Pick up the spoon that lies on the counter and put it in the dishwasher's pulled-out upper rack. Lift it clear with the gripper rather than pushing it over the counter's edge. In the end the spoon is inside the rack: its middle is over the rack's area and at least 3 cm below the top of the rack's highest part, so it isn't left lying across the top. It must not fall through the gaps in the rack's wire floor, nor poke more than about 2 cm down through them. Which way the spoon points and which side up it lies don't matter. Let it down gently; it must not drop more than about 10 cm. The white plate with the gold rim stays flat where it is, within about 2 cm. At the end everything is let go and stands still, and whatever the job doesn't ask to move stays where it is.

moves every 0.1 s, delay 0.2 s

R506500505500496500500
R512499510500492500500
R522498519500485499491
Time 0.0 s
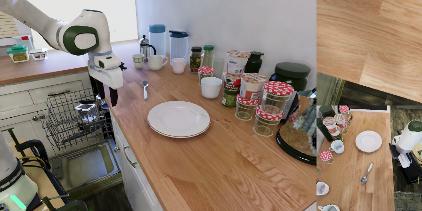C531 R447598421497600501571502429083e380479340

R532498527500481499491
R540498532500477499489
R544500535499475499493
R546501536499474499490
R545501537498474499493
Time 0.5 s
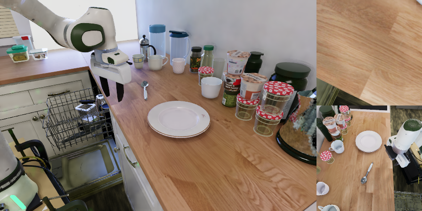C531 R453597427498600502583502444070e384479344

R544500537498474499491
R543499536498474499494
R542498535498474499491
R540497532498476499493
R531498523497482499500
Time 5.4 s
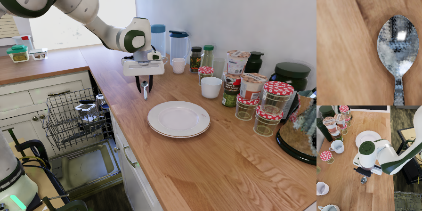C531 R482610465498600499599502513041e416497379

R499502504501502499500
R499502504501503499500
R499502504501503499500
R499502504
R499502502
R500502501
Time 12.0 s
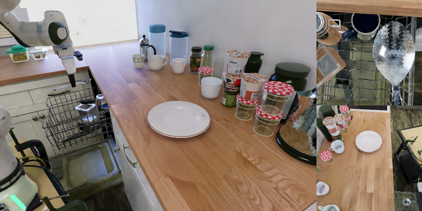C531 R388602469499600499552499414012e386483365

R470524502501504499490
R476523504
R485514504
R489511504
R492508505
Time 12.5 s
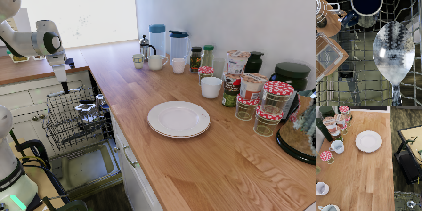C531 R378611468500600500546500411012e385484369

R492507504
R491506504
R492504503
R492503503
R493502503
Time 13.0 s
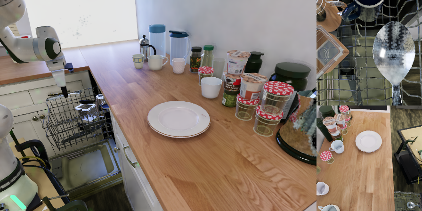C531 R375617469500600500545500411012e386486373

R493502504
R493502504
R495500504
R496498503
R497495503
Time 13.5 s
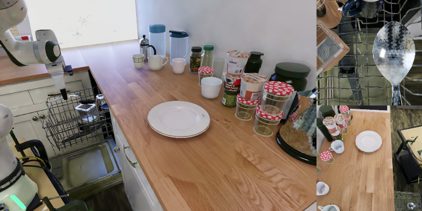C531 R374620469500600499545500411012e386486375

R498494504
R498493504
R498493504
R498493503
R499494503
R500495502
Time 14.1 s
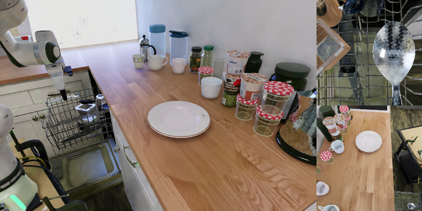C531 R373621469500600500545500411012e387487376

R502496500
R503497499
R503498498
R502498498
R501498497
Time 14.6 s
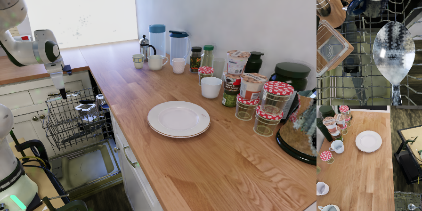C531 R372620470500600501545501411012e386487375

R501498497
R500498498
R500499499
R500499499
hold
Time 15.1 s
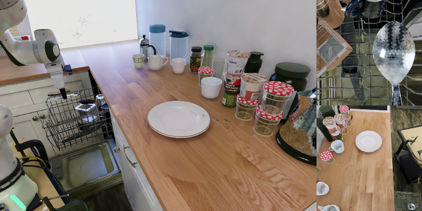C531 R373619470500600500545500411012e386487375

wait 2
R499513499497501499490
R499524500495501498490
R497539501493502497490
R494552505491502497490
R492557508491502497490
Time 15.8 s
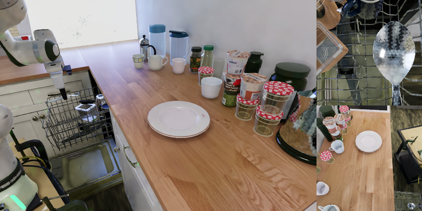C531 R374620468503600498545497411012e387487376

R492561511491501498490
R492562512492501498490
R493561511493501498490
R494561510494501498490
R494561509495501498490
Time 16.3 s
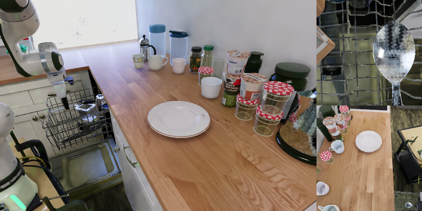C531 R373637468507599488543487411012e388495389

R494558508496501498490
R494557508
R494553508
R495549507
R496537506
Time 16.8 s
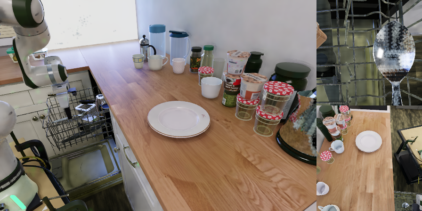C531 R372654468509598482542480411012e388505401

R496533506
R496529506
R496528505
R496528505
R497526504
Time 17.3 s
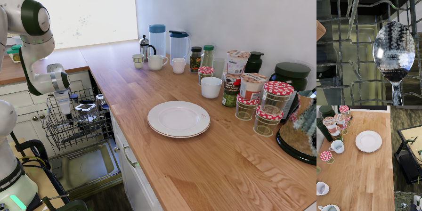C531 R371663468508598482542480411012e388512406

R497525504
R497525504
R497525504
R497524503
R497522503
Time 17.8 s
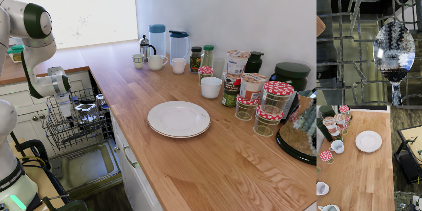C531 R371667468508598482542480411012e388514408

R497519503
R498516504
R498515504
R498515503
R498514502
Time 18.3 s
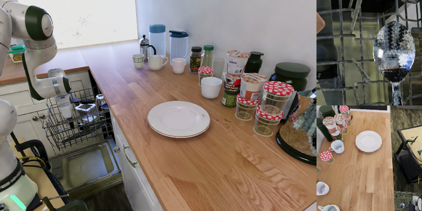C531 R371669469508598482542480411012e387516410

R498511501
R499506501
hold
R501497501
R501496500
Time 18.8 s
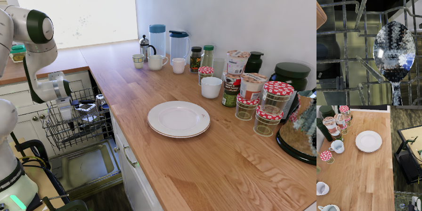C531 R370674469509598482542480411012e386519411

R501496499
R501496498
R501496498
R501496498
R501496498
R501496498
R501497498
R501497497
R501498497
R501498496
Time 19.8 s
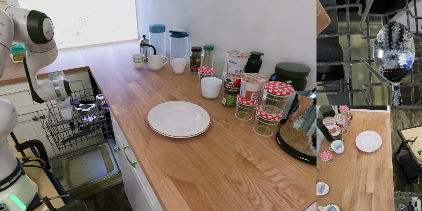C531 R370673470509598483542481411012e386519412

R501499496
R500499497
hold
hold
hold
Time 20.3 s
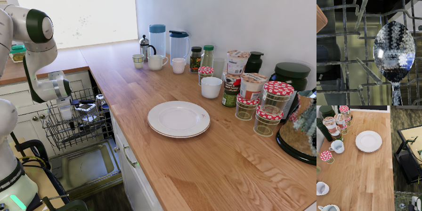C531 R370673469509598483542480411012e386519411

hold
R499500501500500501520
R499500501500500501520
R499500501500500501515
hold
hold
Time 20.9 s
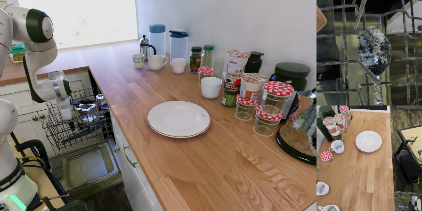C531 R370673469509598483542480411030e386518411

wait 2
R500491500
R500481500
R500463500
R500448498
R500436497
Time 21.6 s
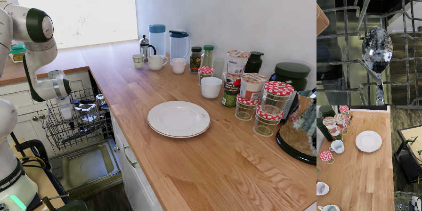C531 R370671470509598483542481411031e387517410

R499430495
R499428494
R498429493
R498432493
R498434494
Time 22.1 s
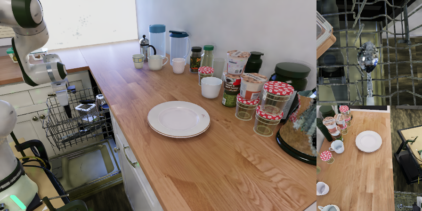C531 R371648471510598483542480412031e387504399

R498445495500500501540
R497455496500500501540
R496474497500501502537
R496488497500501503517
R496498498500501503506
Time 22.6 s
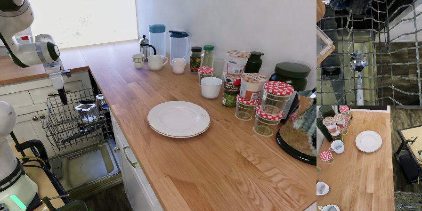C531 R371624470511598483543480412076e386493387

R496502499499501503500
R496502501500501503500
R495501502
R496501503
R497501503
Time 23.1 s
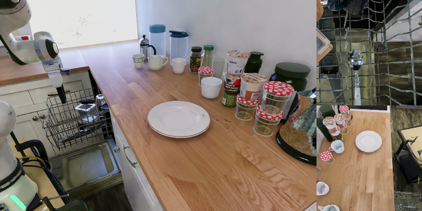C531 R371623469510598483543480412082e385492385

R498501504
R499501503
R499501502
hold
hold
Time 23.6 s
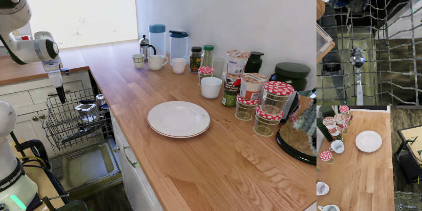C531 R370623469509598483542481411082e385492385

hold
hold
hold
hold
hold
